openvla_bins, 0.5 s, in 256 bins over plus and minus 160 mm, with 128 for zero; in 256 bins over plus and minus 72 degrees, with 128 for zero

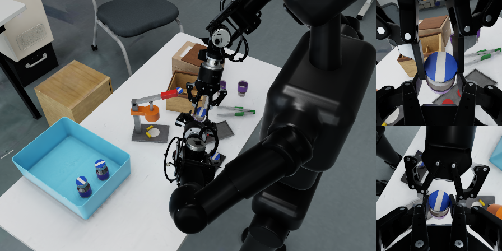R 44 -49 1222, -20 85 48, -98 -16 -11, 37. L 35 -33 1265, 10 -44 89, 95 31 5, 58. Camera 1068, 1 -66 -75

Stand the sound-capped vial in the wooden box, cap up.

128 127 129 128 129 129 90 126 136 111 128 128 128 179
